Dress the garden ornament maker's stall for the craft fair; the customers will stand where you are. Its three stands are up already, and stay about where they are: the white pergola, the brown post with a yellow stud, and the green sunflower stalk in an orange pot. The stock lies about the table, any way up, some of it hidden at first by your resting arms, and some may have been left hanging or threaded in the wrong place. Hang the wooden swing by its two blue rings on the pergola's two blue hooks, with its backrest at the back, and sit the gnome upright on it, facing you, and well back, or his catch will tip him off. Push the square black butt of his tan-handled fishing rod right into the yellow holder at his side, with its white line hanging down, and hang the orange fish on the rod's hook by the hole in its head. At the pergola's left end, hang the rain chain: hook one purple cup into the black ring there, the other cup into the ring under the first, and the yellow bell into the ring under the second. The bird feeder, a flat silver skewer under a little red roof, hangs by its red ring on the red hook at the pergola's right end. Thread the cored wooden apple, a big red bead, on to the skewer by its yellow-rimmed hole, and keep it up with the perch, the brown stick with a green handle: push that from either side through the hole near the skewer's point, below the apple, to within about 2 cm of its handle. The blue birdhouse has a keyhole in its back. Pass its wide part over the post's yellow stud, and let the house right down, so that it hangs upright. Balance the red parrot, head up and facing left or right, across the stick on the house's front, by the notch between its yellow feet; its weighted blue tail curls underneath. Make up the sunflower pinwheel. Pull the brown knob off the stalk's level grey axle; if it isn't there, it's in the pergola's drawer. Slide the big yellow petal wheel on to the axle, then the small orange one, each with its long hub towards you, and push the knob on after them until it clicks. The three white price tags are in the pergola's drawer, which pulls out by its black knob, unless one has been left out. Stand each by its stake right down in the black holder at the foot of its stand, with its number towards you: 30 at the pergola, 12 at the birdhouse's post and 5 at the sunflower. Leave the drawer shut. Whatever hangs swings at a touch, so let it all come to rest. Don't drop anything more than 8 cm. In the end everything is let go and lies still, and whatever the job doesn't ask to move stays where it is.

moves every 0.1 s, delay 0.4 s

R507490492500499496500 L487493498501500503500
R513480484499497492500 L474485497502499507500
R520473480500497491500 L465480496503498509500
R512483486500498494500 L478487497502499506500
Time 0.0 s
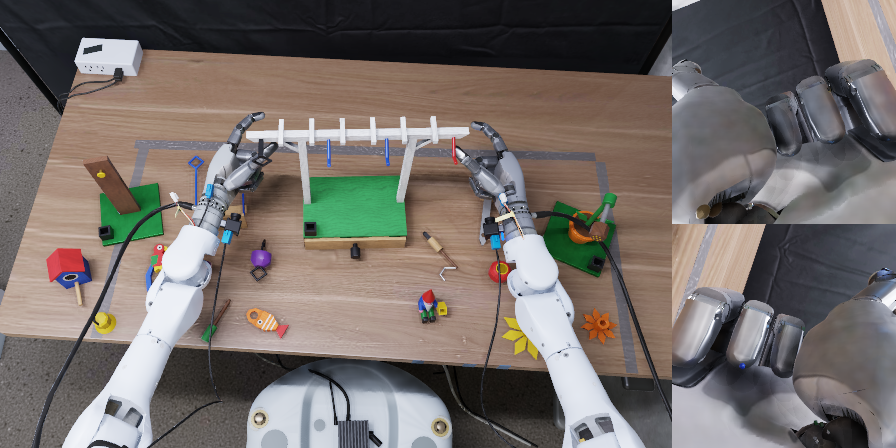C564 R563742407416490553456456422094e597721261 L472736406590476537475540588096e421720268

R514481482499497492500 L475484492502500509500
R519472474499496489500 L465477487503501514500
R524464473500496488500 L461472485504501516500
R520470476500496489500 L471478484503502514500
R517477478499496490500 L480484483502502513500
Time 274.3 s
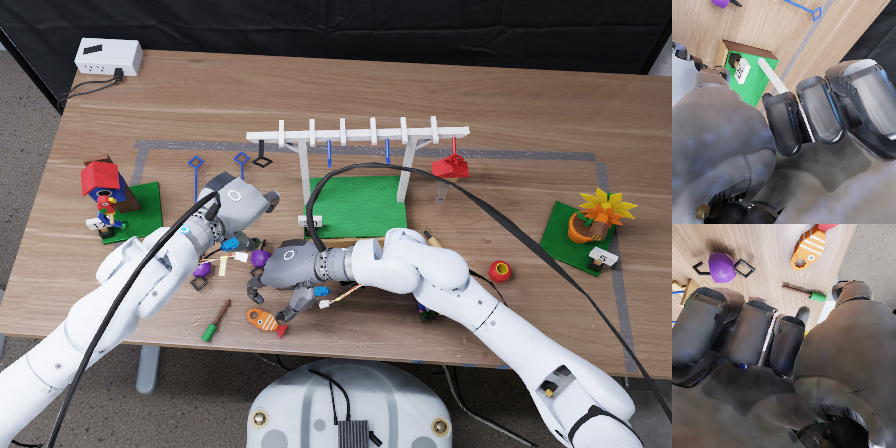C564 R471759331475593473576501435034e587715281 L469722354502598518530482594046e387688248

R469509499501492499500 L477498494494492493500
R462509496501490499500 L471498495493490492500
R476506499501493499500 L480498497496494495500
R480512497501496499500 L476497496498494494500
R479521495500497499500 L469496492497492492500
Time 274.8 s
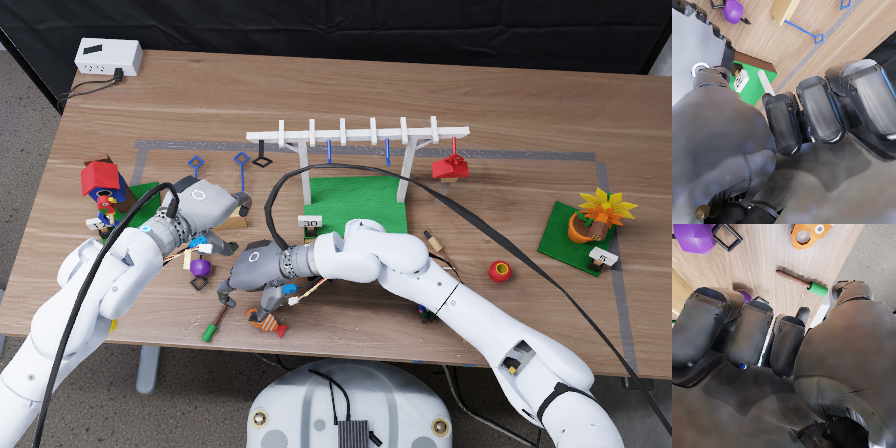C564 R457763330480594472583501444034e575713289 L459722352510599510519488597046e388691241

R476523490500496499500 L463497492496490492500
R486514494 L463497492497491492500
R496504498 L463497492499492492500
L460497491500491493500
L472498493499494495500
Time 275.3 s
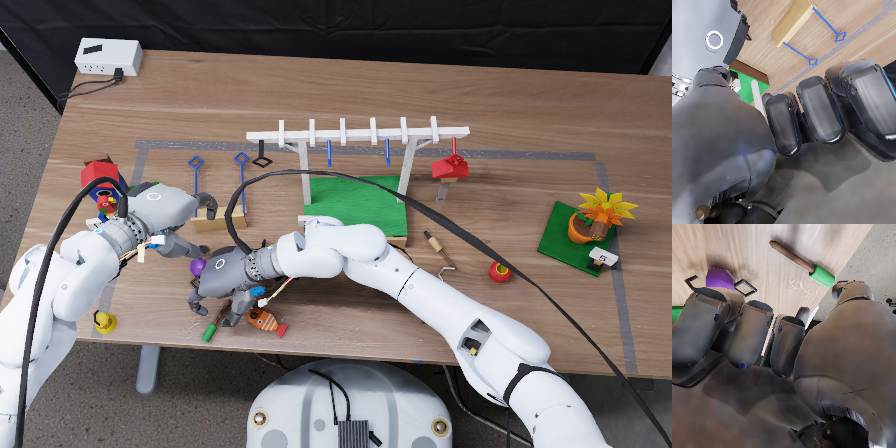C564 R445769329483594471588500452034e561709295 L446720350521598504506494600046e391695233

L472498493499494495500
L468497492500494494500
L460497491499492492500
L471498494499494495500
L471498494500493495500
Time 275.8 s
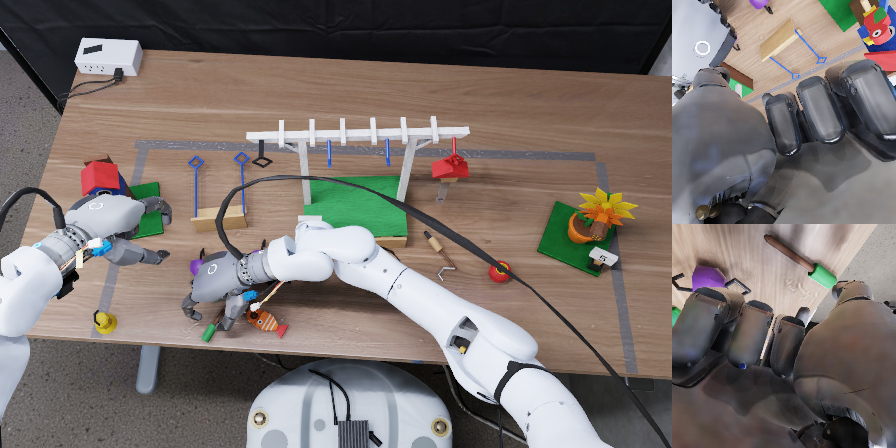C564 R442772328484594471588500453034e558708295 L431719347532595505493497600046e395698224

L469497492500493493500
L462498491499492493500
L472498493499494495500
L477497494500495496500
L480498494500496496500
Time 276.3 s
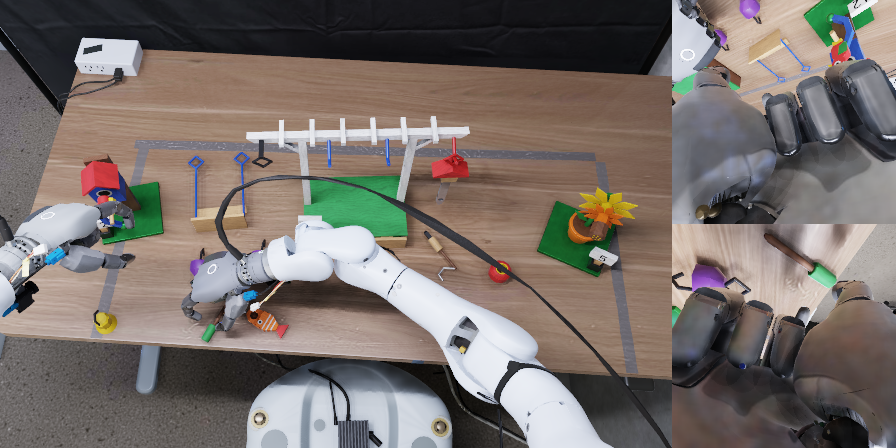C564 R442771328484594471588500453034e558708295 L414717343542590508481500598046e397700220

L480498495500496496500
L484499496499497497500
L487498497500497498500
L490497498500498498500
L492497498e497494496
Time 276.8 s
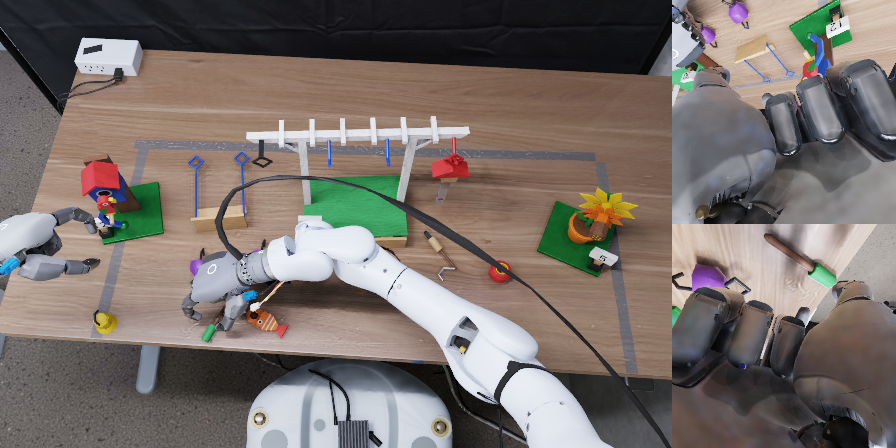C564 R442771328484594471588500453034e558708295 L402717341548587511473502596046e398700218

L492498498500498498500e497493496
L492499497
L492500497500498498500
L494499498
L497500499
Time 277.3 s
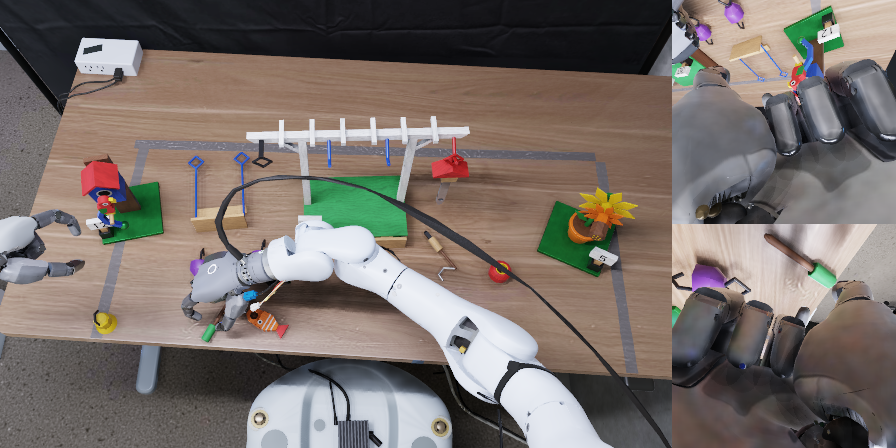C564 R442772328484594471588500453034e558708295 L398716340551585513470504595046e397699218

hold
hold
hold
R499503499
R498506498
